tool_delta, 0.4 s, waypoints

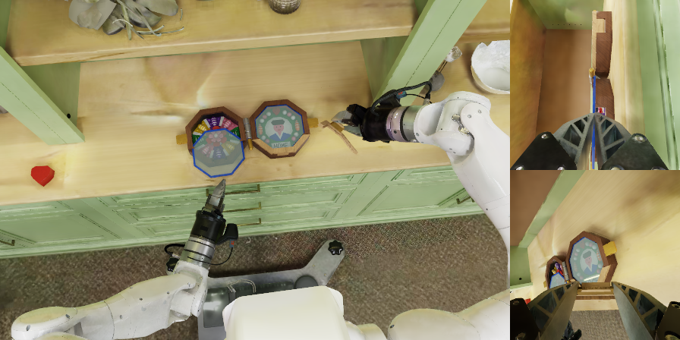R 207 885 436, -58 73 36, 71 67 -21, 40. L -88 1007 330, 29 1 96, 0 100 -1, 0. Camera 1233, 0 94 34, 100 0 0

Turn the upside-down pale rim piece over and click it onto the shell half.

R500500500500500500460 L491499519500500500500
